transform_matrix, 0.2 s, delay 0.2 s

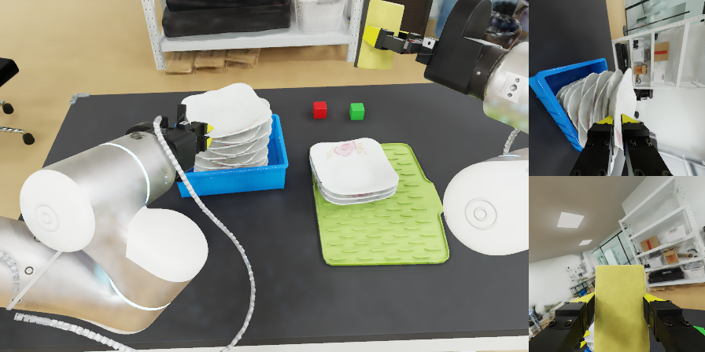R 711 -158 347, 77 64 -7, 56 -72 -40, 56. L 716 138 161, 85 -33 -42, 39 -15 91, 8. Camera 91 32 686, 70 0 -71, -3 -100 -3
right matrix: 0.300 0.564 0.769 0.711 -0.270 -0.723 0.635 -0.158 0.915 -0.398 -0.065 0.347; gripper: 0.056
left matrix: 0.365 0.390 0.845 0.716 0.931 -0.148 -0.334 0.138 -0.005 0.909 -0.417 0.161; gripper: 0.008

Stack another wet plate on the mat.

right matrix: 0.299 0.564 0.769 0.711 -0.269 -0.724 0.636 -0.158 0.915 -0.397 -0.065 0.347; gripper: 0.015
left matrix: 0.436 0.360 0.825 0.712 0.900 -0.193 -0.391 0.118 0.019 0.913 -0.408 0.206; gripper: 0.000
